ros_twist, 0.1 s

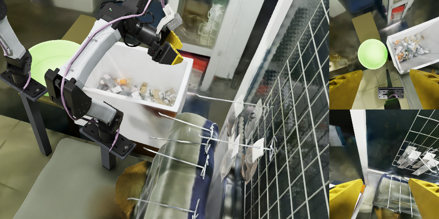R 175 -366 722, 38 -85 -37, -84 -48 26, 94. L 274 268 636, 43 -2 -90, 0 -100 2, 94. Camera -490 -666 1300, 59 28 -76, 54 -83 12

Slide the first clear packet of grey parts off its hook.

right_twist: {linear: {x: -0.040, y: -0.032, z: 0.021}, angular: {x: -0.23, y: -0.30, z: -0.32}}
right_gripper: {position: 0.094}
left_twist: {linear: {x: 0.000, y: 0.000, z: 0.000}, angular: {x: 0.00, y: 0.00, z: 0.00}}
left_gripper: {position: 0.094}
